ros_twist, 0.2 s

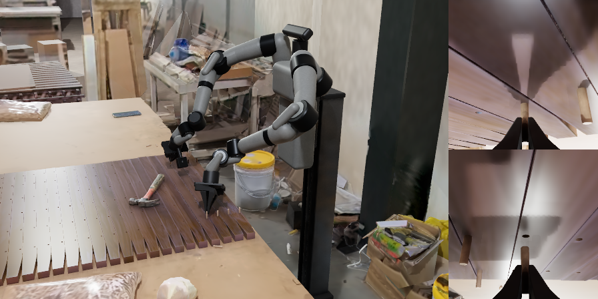R 451 -242 58, 8 -56 -83, 99 13 1, 4. L 445 251 47, 29 50 -82, -87 49 0, 4. Camera 902 1708 826, -31 -89 -34, -94 34 0

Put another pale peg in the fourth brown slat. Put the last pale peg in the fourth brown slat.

right_twist: {linear: {x: 0.003, y: 0.001, z: 0.002}, angular: {x: 0.00, y: 0.00, z: 0.00}}
right_gripper: {position: 0.002}
left_twist: {linear: {x: 0.000, y: 0.000, z: 0.000}, angular: {x: 0.00, y: 0.00, z: 0.00}}
left_gripper: {position: 0.002}
